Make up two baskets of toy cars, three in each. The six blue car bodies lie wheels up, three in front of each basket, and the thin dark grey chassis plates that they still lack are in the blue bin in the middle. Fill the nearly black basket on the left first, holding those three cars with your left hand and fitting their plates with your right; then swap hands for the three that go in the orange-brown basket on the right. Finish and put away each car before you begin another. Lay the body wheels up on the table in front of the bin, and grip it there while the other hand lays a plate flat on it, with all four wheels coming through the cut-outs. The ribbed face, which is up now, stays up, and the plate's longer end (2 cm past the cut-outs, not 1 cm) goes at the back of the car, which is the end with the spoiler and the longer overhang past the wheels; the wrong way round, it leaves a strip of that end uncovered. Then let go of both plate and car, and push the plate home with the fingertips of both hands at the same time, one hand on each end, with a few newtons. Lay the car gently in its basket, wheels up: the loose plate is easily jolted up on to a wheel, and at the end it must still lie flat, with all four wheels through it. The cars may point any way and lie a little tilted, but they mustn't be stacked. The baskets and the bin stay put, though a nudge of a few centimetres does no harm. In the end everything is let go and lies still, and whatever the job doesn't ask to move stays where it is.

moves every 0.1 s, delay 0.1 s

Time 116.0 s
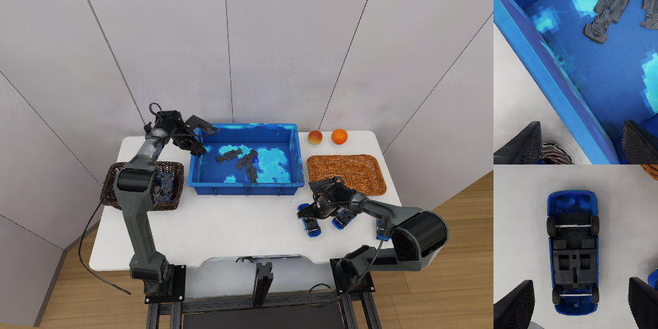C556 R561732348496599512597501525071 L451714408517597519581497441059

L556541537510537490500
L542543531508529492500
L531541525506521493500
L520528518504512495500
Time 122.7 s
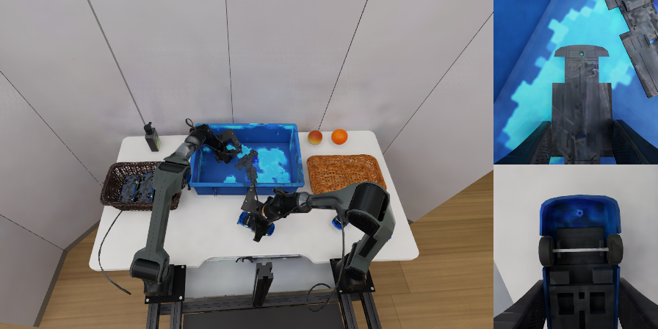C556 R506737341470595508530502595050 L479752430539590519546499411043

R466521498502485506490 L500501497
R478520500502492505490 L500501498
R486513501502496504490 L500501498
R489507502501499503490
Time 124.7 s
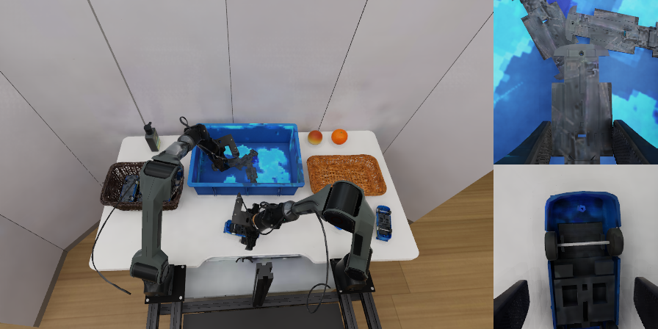C556 R498745339457589514516493598080 L479735406538592505534491406043

R525487496496493536500 L502452476509508497490
R522492492497492534500 L502455475509508497490
R517494491500494531500 L502457473510508497490
R510504495503497522500 L503461471510508497490
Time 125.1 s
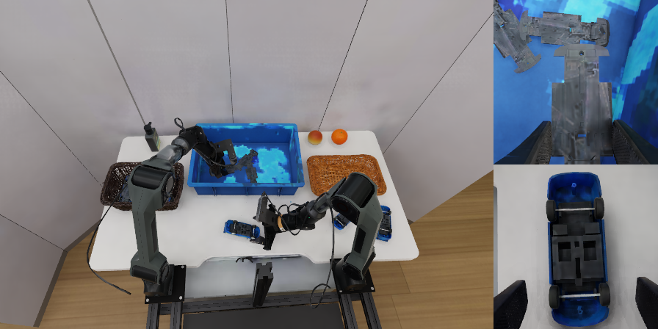C556 R507744339428569509514502599082 L478725393539592501525491404043

R505512498504498514500 L504464470510509497490
R502513500503499508500 L504470468509509497490
R501510500502500504500 L504474467509509496490
R500504502502500502489 L504481467509509496490
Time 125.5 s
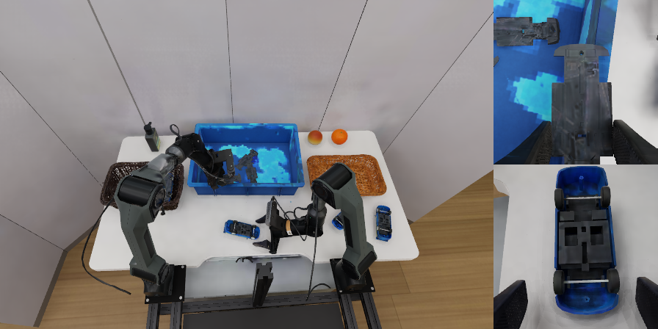C556 R508748338418557508511503599082 L479719377539592497514491401043

R501501503502501501489 L504486467509508496490
R501499503501501501485 L504493470510508496490
R500498503501501501490 L505499473511507496490
R500498502501501501486 L505506477511507496490
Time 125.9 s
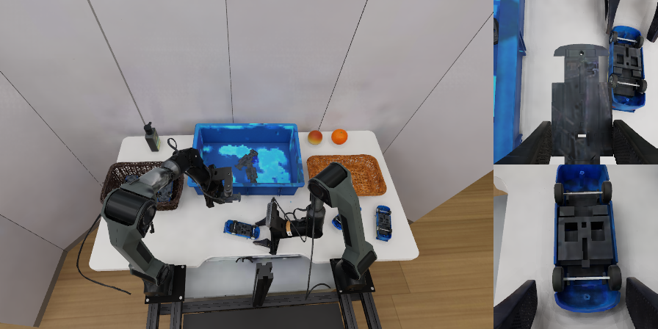C556 R508749338418556509512502599064 L479719359539592491502489401043

R500498502501500501490 L506510479511506496490
R500499501501500501484 L508515483511505496490
R501499501500500500488 L511519486511505495490
R500498499500500498492 L516520492511503495490
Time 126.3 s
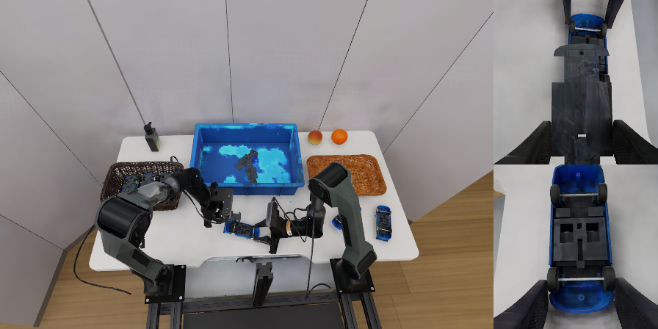C556 R508749338418556510512501599049 L479727345538592487493489401043

R500497500499500495492 L520519497511502495490
R499494500498500489492 L523515505511500496490
R498492500497500484490 L524512510510499497490
R497492500496501482490 L520506515509499497490
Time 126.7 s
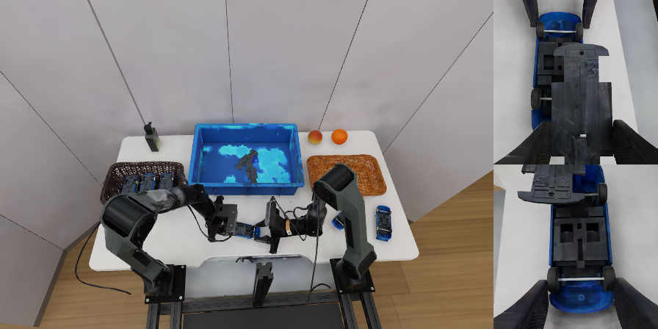C556 R509747338422562509511501599049 L484736337539591488488492401043

R497492502496501482490 L516501517509498497490
R497494501497501486490 L512497518508498497490
R499496501498501489490 L509495519508498497490
R500498501499500494490 L507494519508498497490
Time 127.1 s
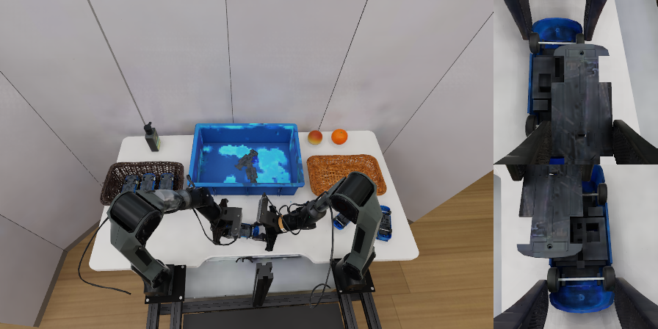C556 R507745338434574507512502599049 L487738336539591488488492401043

R501499501500500496490 L507494519508498497490
L507494519508498497490
L507494519508498498490
L506494517507499498490
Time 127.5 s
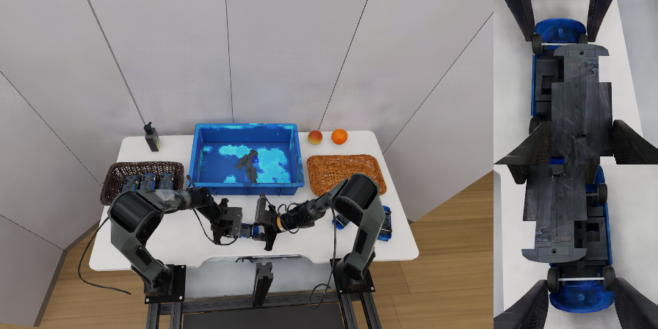C556 R507744338436576506512502599049 L487738337540591490488494401043

L505494512505499498490
L503496507503500499490
L502497504
L501497502
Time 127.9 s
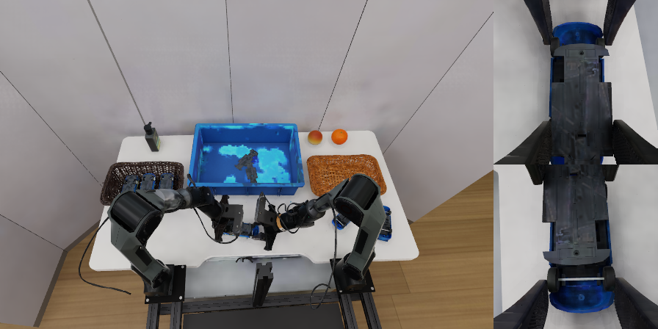C556 R507744338437577507512501599049 L488737341541591494489498401043

L500498501
hold
hold
hold
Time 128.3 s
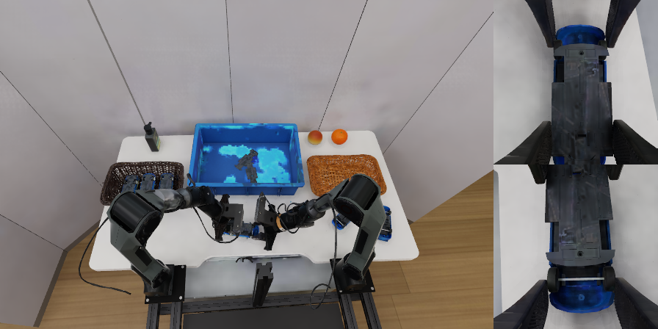C556 R507744338437577507512501599049 L488737341541591495489499401043

hold
L503503499
L507507498
L511508498500501501490
L513510498
L513509497
L512508497
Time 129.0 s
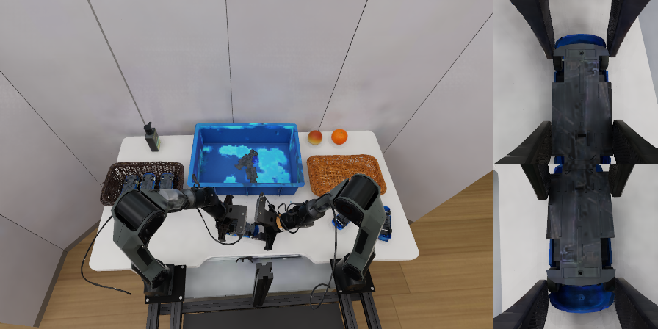C556 R507744338437577507512501599049 L492738341541591496486501401043

L508508497
L505508498
L502509498
L500510499
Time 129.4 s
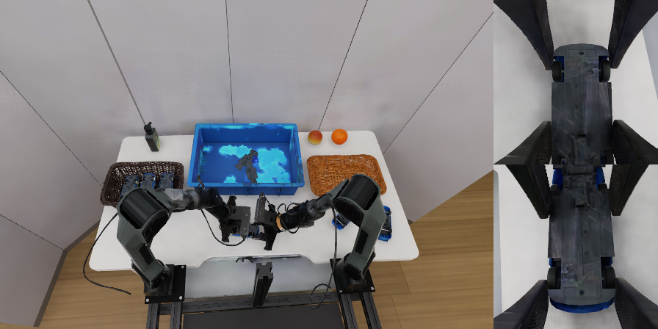C556 R507744338437577507512501599049 L494739341540591496487501401043

L500509499
L499509498
L499508497
L498507497
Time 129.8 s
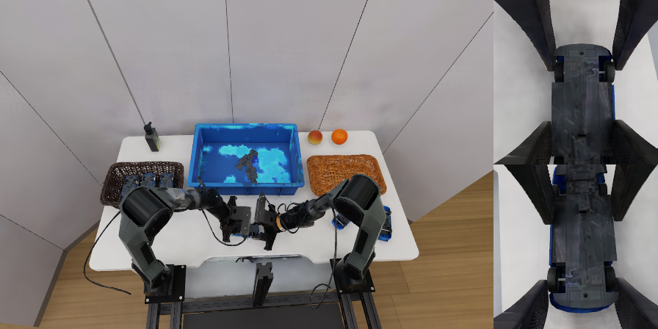C556 R507744338437577507512501599049 L494741341541591496487501401043

L498507497
L498507497
L498506497
L498506497
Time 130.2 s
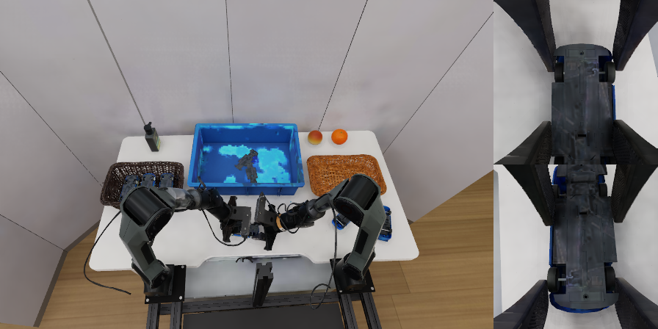C556 R507744338437577507512501599049 L495741341541591496487501401043

L498505497
L498504497
L499502498
hold
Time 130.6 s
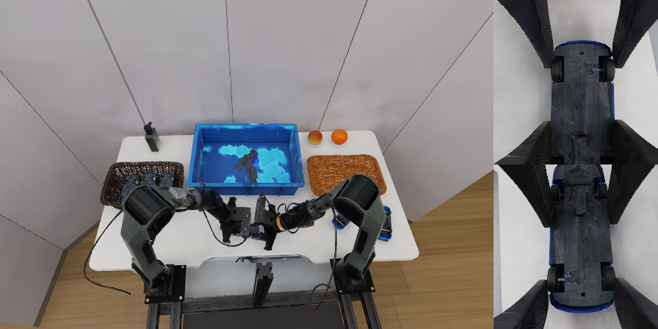C556 R507744338437577507512501599049 L494742341540591495489500401043

hold
hold
L500499500500501500514
L500498500500501500509
L500495499500501500512
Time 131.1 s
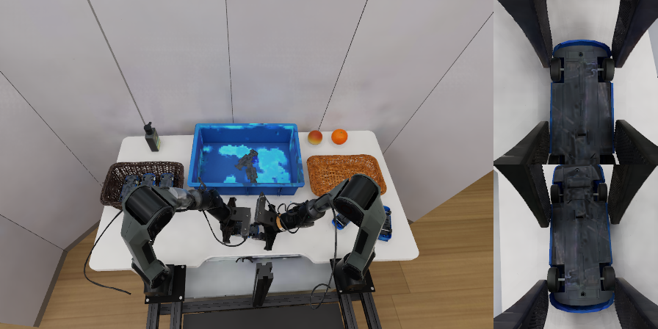C556 R507744338437577507512501599049 L494742341540591495489500401050

R500499500 L500492500500501500507
R500499500500500500515 L500487499500501500506
R500498500500500500515 L501482500
R499492500500500501512 L499479501
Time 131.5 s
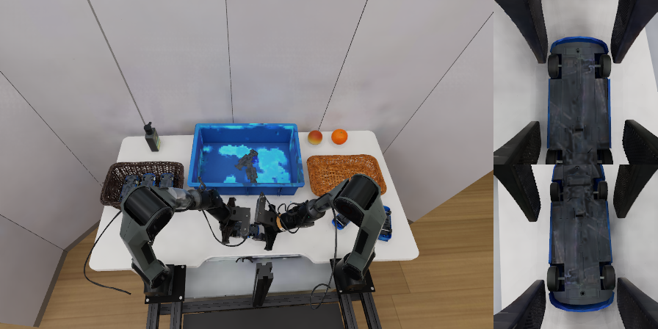C556 R508745338438578507512501599058 L493741340539592494488499401060

R496484500 L495479502
R495481501 L489484503
R494481501 L485489505
R492485502 L486493505
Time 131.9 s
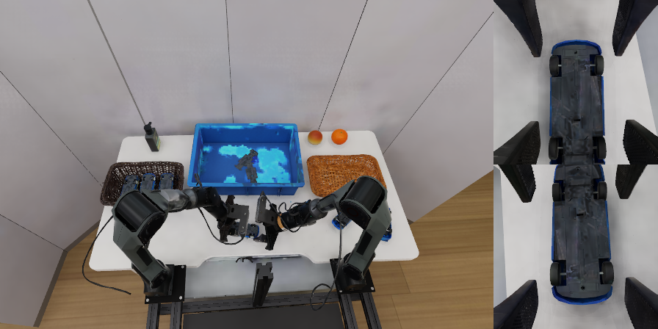C556 R509742338439579507512501599065 L492737340540592494488499401061

R492489502 L488495502
R492491502500500503500 L493496500
R493492502500500503500 L496496500
R493492502500500503500 L497496500
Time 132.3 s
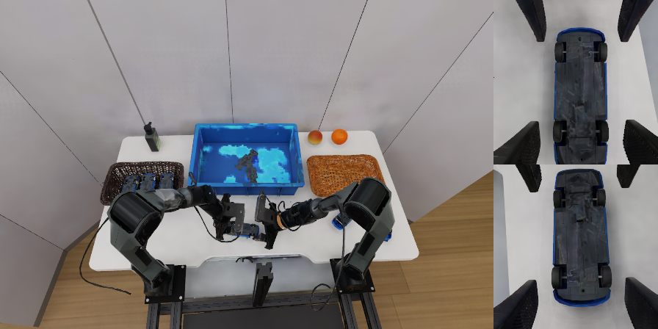C556 R508740338439579506512501599065 L489736341540591495489499401061

R493493502501500503500 L497496500
R493493502501500503500 L498496500
R495494501501500503500 L498496499
R496496501 L498497499
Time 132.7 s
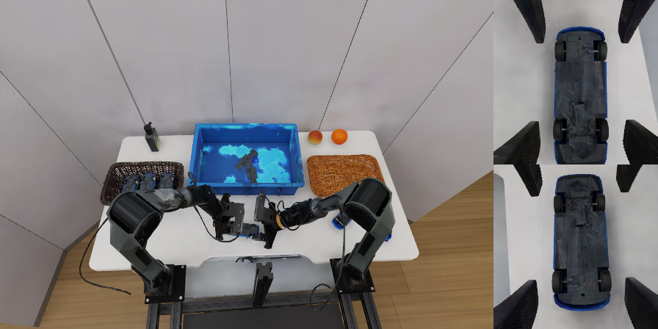C556 R507740338439579507512501599065 L489736341540591494488499401061

R497497500 L499498500
R498498500
hold
hold
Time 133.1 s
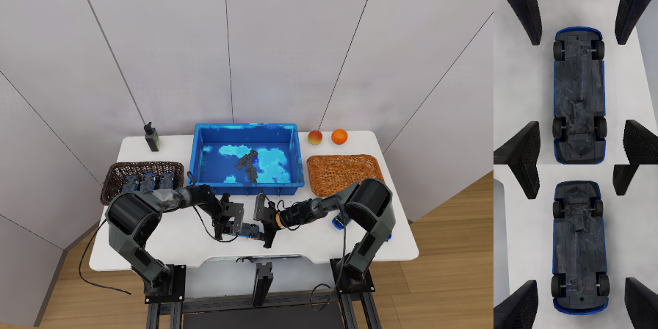C556 R507739339437578507513501599065 L488735341540591494487499401061

hold
hold
hold
R500501500500500500460 L499501500499500500462
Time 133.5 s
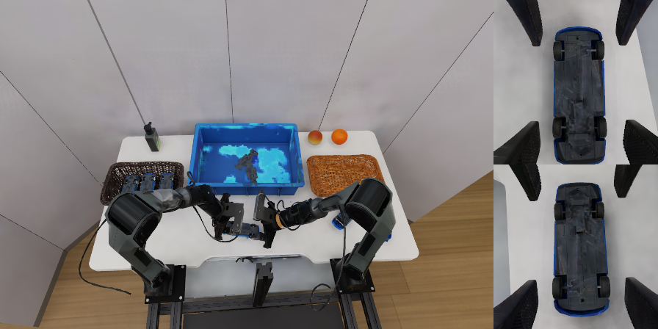C556 R507739339437577507512501599065 L488735341540591494487499401061

R500502500500500500460 L498503501499500500462
R500504500500500500460 L495506501500500500461
R500506500499500499477 L492510501500500500479
R501509499499500499490 L491515501499499500493
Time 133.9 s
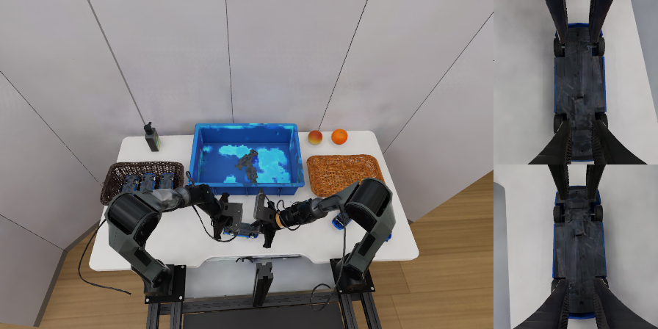C556 R506738339436577507512501599013 L487736341540591494486499401010

R501512499 L491518503
R500511499 L495519504
R501511499 L497518503
R501509498 L499514503
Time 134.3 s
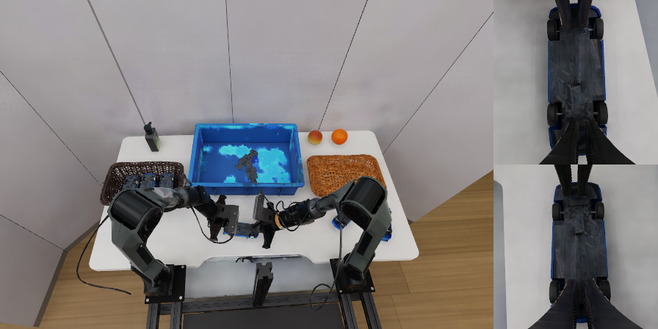C556 R506740339436577507512501599006 L484740341540591493486499401005

R502508498 L499511502
R502507498 L500508502
R502506498 L499507501
R503505497 L499506501
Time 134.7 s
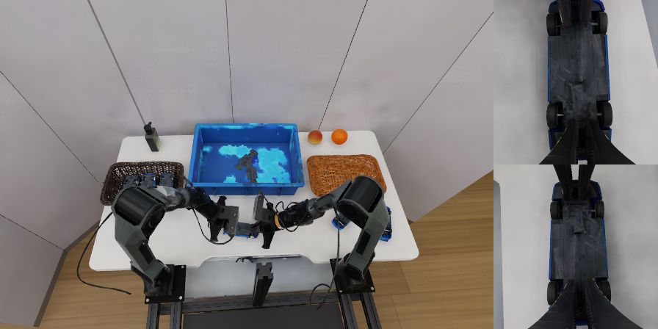C556 R505741339436577508512500599006 L484742342541591494486499401005

R503505498 L499505501
R503505498 L499505501
R503504498 L499505501
R502503498 L499504501
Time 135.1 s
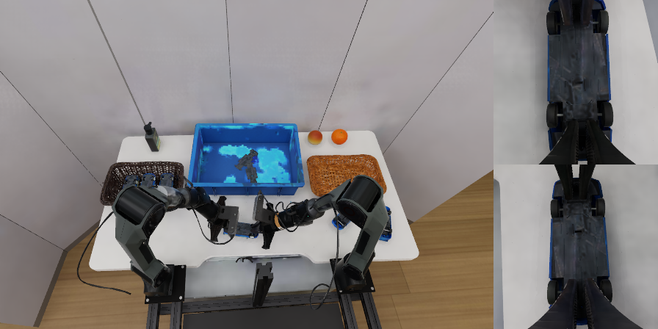C556 R505742339436577507512501599006 L484742342541591494486499401005

R502503498 L499503500
R502503498 L499502500
R502503498 L499502500
R503503499 L499502500
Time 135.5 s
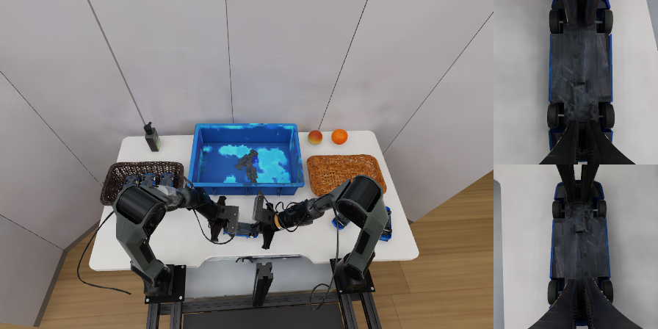C556 R505742339436577507512501599006 L484743342541591494488499401005

R503503499
R502503499
R502503498
R502502499
R502502499
R502502499
R502502499
R502502499
R502502499
R502502500
R502502500
hold
R500500500 L500500500
R500498500 L500498500
R500496500 L501495500
R500493500 L502491500
R500488501 L504483500
R499483501 L506476499
R495476503506503502509 L499467503501501499500
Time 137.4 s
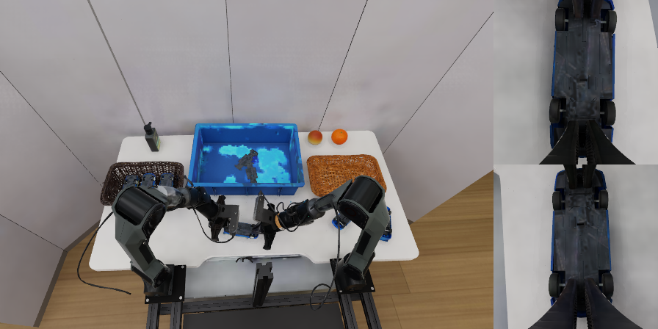C556 R508743338439579506513503599006 L484741342539592494490498401005

R489469505510506503509 L492461508501500498500
R486470506511507499516 L486453526501488498510
R485473507509507495512 L482447543501477499510
R482476508504504488524 L494450551500466500513
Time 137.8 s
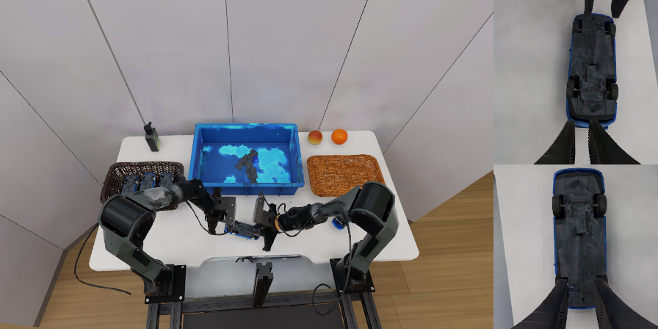C556 R508739337445583515518494598023 L481731347541591497497499400012

R479477509500502484519 L506456552500460501508
R479480506493498487518 L517464547500458500510
R482485503486494491510 L522470544500459500507
R485487501489495498519 L515481529500473500510
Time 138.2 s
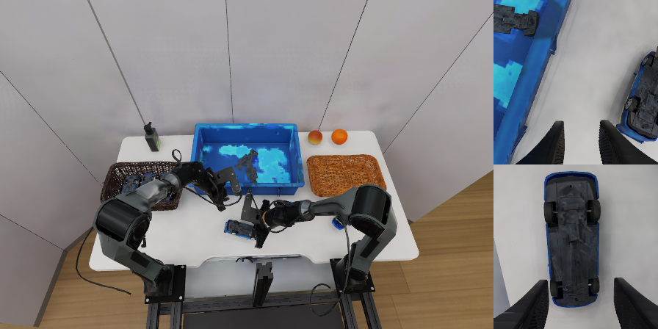C556 R505736339465593513517493598051 L482718364537592514540498408026

R486486503495497503515 L508488516501486500507
R488486507501500505507 L503492507502496500500
R487486510503500506500 L503493504
R487485510504500506500 L503492504
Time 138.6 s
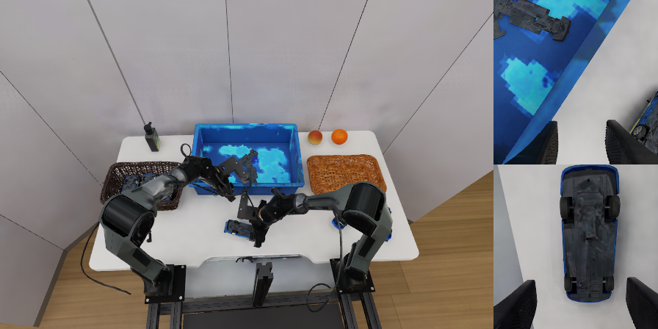C556 R505737337469595502514503599067 L484717369533593519556497417034

R486485510504500506500 L503492503503501500500
R489487508503501505500 L503493503
R492490506503501504500 L501495501
R495493504502501503500 L500496501
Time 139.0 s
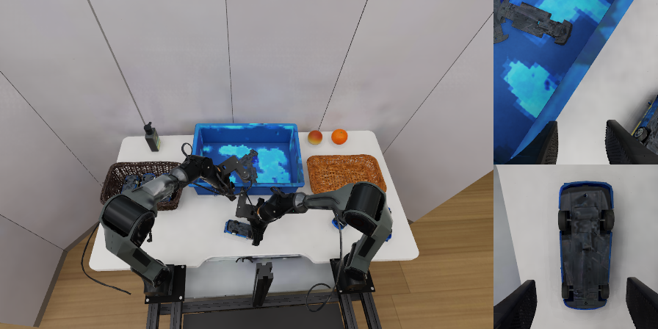C556 R503735338466594503514501599067 L485716369533592520555498417034

R497496503 L500497500
R498498502 L500497500
L500497500
hold
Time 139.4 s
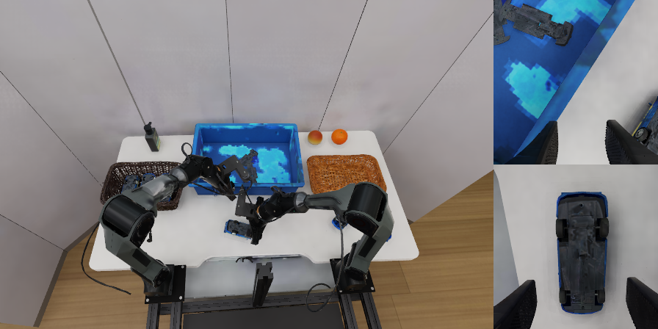C556 R502733339464593505514500599067 L485715370533592521555499417034

hold
hold
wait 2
R498505501 L493497512500498500500
R496510502500500499500 L486494524500496500500
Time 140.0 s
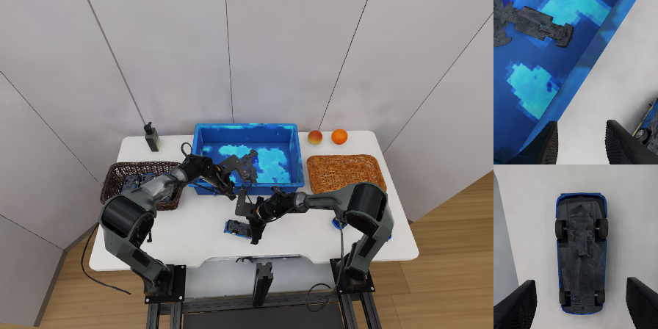C556 R501733339464593505514500599067 L485715370533592521555499417034

R492522503499501498505 L491500540499483500508
R489533504498501498505 L499509548498471501508
R490534503 L512519542497463501509
R491531502 L521522535498461501506
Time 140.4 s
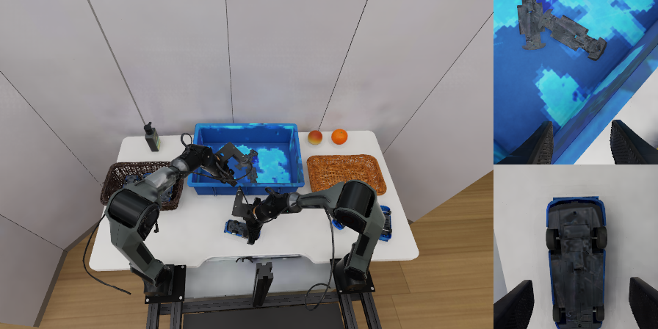C556 R499740340465594505516501599072 L483713382528592527571499430043

R493522500 L529525527499461500507
R495516500 L532527523499461500505
R498509499500500499482 L537531519500460500508
R500506498500499499482 L540535515499459500506
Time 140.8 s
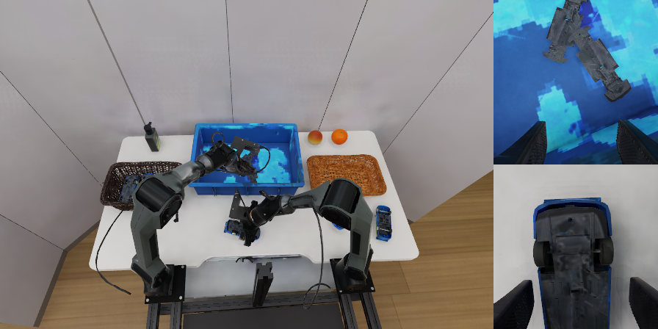C556 R496746341465594505517501599067 L493720392513593536594499467053

R500505498499499499478 L537536510498461501506
R501504498499499499486 L533534507498464501500
R501505497500499498492 L521526504498473502500
R501505497499499498492 L512520502499481502500
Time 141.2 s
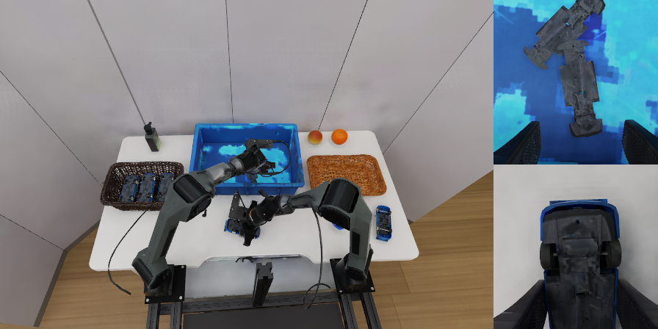C556 R496746341465593505517501599050 L506730396498593537600499509060

R501504497499500499492 L503513500499490502500
R502504497 L499509500499496502500
R503504497 L497507500
R503504497 L497507500
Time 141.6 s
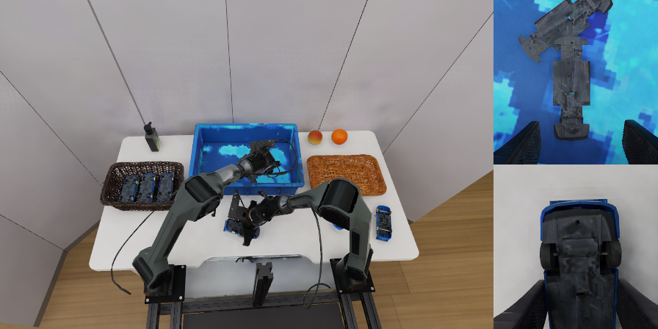C556 R495746341465593505517501599050 L509733396493593537598499520060

R503504497 L497507500
R503504498 L497507500
R503504498 L497506500
R503503498 L498503500
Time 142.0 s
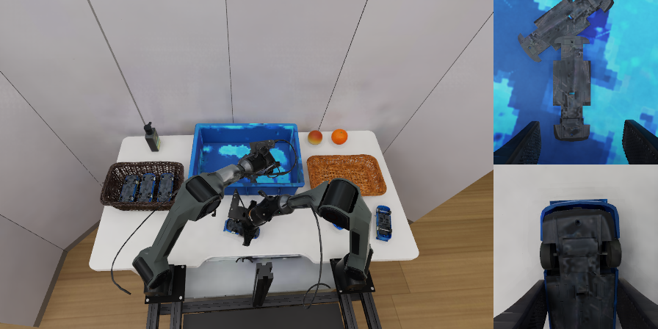C556 R495746341465593505516501599050 L509734396492593536598500520060

R503503498
R503503498
R503503498
R503503498
R507496498
R511489499
R531477499499502499490
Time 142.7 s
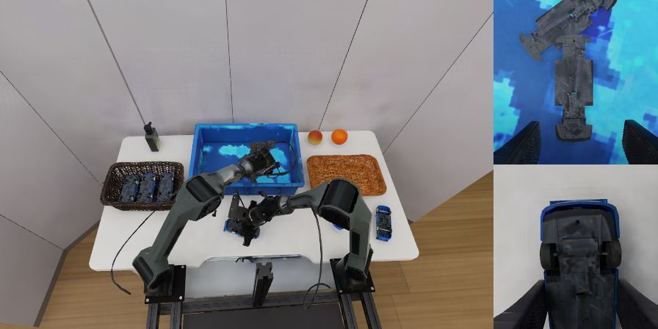C556 R496746341465593505516501599050 L509734396492593536598501521060

R547465502500504499490
R561458507501506501490
R568456510502507502490
R573459510502508502490
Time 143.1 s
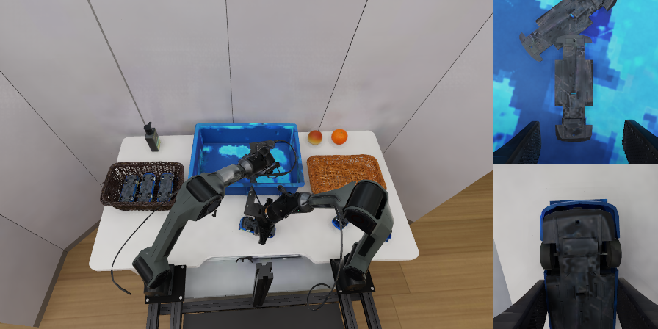C556 R513738341468595505521502598050 L509734396492593536598501521060

R575462508502509501490
R575462511501511501490
R574462513501513500490
R568459524500519498490
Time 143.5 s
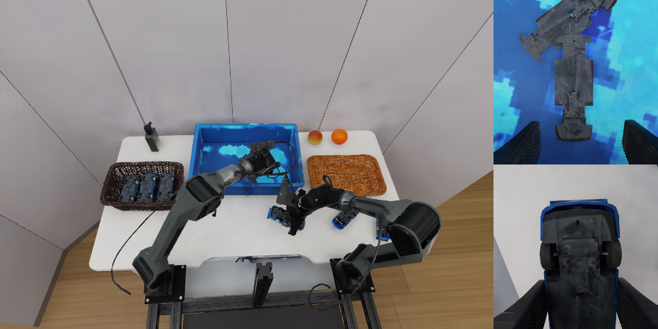C556 R538727345469595509533502594050 L509734396492593536598501521060

R563458532499526497490
R562460544499531495490
R565464550499534494490
R568471552498534494490
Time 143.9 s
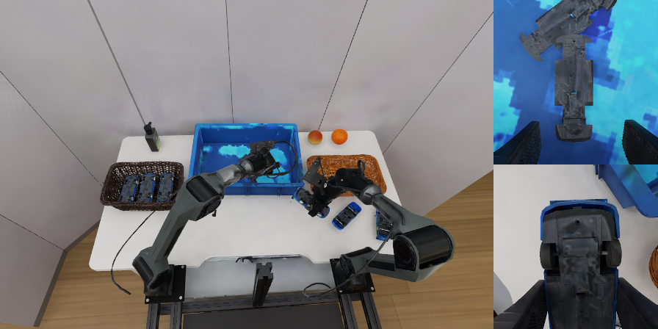C556 R559716357476596513559504581050 L509734396492593536598501521060

R570477551496534495490
R570482551496535496490
R570485552496535496490
R569490552495536496490
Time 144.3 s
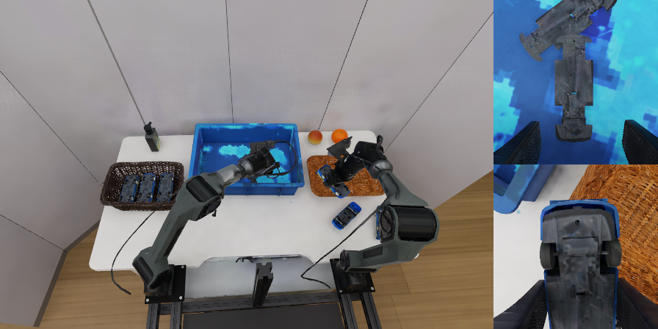C556 R580711375487598514585504552050 L509734396492593536598501521060

R568494552494537496490
R567498542495532497490
R566501532497527498490
R560504518499517498490
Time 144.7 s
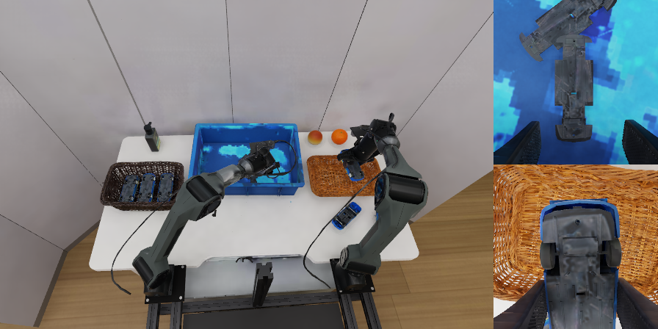C556 R601713393495599510599504516050 L509734396492593536598501521060

R555505510500510498490
R540514505501505498490
R528522503502502498490
R516528504503500498490
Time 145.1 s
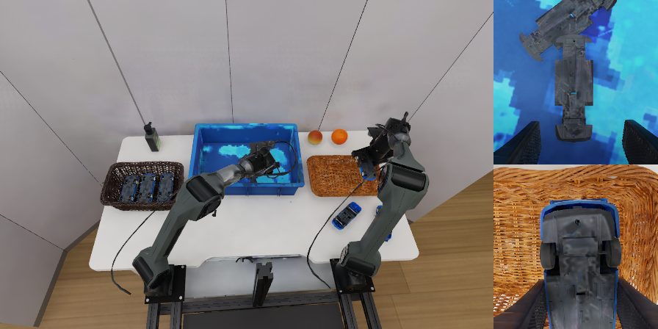C556 R616721396495600506600504503049 L509734396492593536598501521060

R509530505503500497490
R507526505503500497490
R506522505504500498490
R506515506504500498490
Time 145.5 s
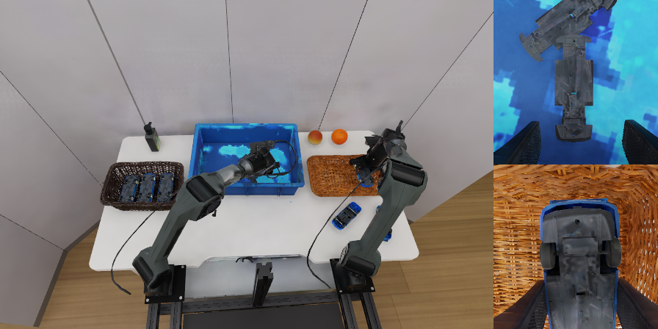C556 R617734396496600506600504504049 L509734396492593536598501521060

R506510506504500498490
R506503506504501498490
R506499505503501498490
R505495505503501498490
